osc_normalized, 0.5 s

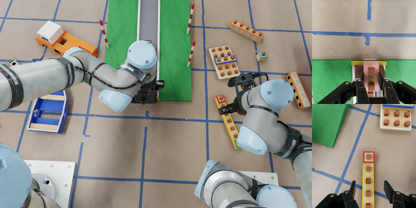R 342 -321 71, 24 8 -97, 32 -95 0, 62. L 395 5 81, 14 0 -99, -4 100 0, 32. Camera -4 -44 900, 39 1 -92, 5 -100 1

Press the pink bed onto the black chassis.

[0.000, 0.000, 0.000, 0.000, 0.000, 0.000, -0.42, -0.007, 0.002, 0.028, 0.002, 0.003, 0.000, -0.35]
